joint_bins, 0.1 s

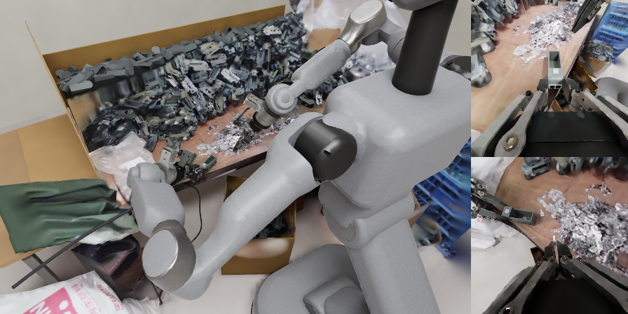R joints -149 -77 93 101 125 -17 41, 442 153 46, 35 38 -86, 72 -70 -2, 8. L joints 65 -28 -18 -88 -32 1 56, 430 292 22, 37 -73 -57, -89 -46 0, 25. Camera -291 553 853, 61 -34 -71, -48 -88 0

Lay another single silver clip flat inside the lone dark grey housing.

131 128 126 124 115 120 110 7 128 128 128 128 128 128 128 50
